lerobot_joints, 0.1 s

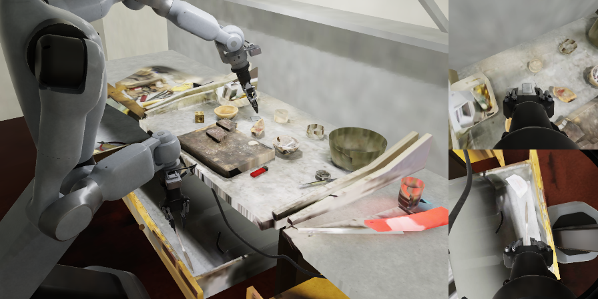R joints -76 92 6 106 78 32 88, 261 -92 -173, 5 -8 -100, -98 17 -7, 25. L joints 142 74 -66 -47 -129 42 5, 734 178 45, 32 -12 -94, -36 -93 -1, 59. Camera -150 -1053 683, 45 75 -48, 86 -52 0
{"right_j1.pos": -75.7, "right_j2.pos": 91.5, "right_j3.pos": 6.3, "right_j4.pos": 106.1, "right_j5.pos": 77.8, "right_j6.pos": 31.8, "right_j7.pos": 87.5, "right_grip.pos": 28, "left_j1.pos": 141.9, "left_j2.pos": 74.3, "left_j3.pos": -65.7, "left_j4.pos": -46.9, "left_j5.pos": -128.8, "left_j6.pos": 41.9, "left_j7.pos": 4.9, "left_grip.pos": 65}

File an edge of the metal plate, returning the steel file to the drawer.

{"right_j1.pos": -75.7, "right_j2.pos": 91.5, "right_j3.pos": 6.5, "right_j4.pos": 104.2, "right_j5.pos": 79.0, "right_j6.pos": 31.9, "right_j7.pos": 85.2, "right_grip.pos": 27, "left_j1.pos": 143.3, "left_j2.pos": 74.8, "left_j3.pos": -66.3, "left_j4.pos": -46.4, "left_j5.pos": -132.1, "left_j6.pos": 41.5, "left_j7.pos": 1.1, "left_grip.pos": 65}
